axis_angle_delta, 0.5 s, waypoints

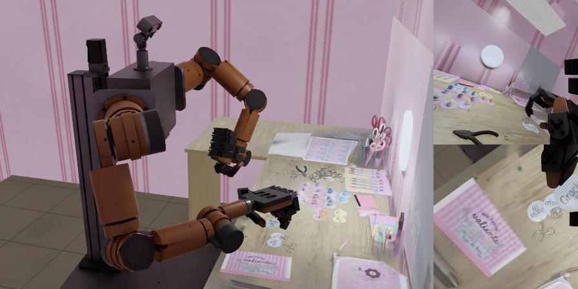R 550 -237 59, 6 13 -99, -99 -13 -7, 39, tips -94 -74 149, -104 -124 148, -70 -130 147, -37 -90 44, -19 -109 35. L 413 -44 210, 83 -55 -9, -15 -37 92, 25, tips -97 80 143, -87 103 146, -63 118 141, -37 91 42, -18 109 34. Base. Camera 581 -1640 856, -15 93 -34, 99 16 0

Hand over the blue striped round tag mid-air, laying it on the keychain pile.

right position: 0.1 -0.2 -0.5; gripper: 3.7; thumb: -0.1 0.0 0.0; index: 0.0 0.0 0.0; middle: 0.0 0.0 0.0; ring: 0.0 0.0 0.0; little: 0.0 0.0 0.0
left position: 0.0 0.0 0.0; rotation: 0.92 -0.38 0.06 0.1; gripper: 2.4; thumb: 0.0 0.1 -0.1; index: 0.0 0.0 0.0; middle: -0.1 0.1 0.0; ring: 0.0 0.0 0.1; little: 0.0 0.0 0.0
base: 0.0 0.0 0.0
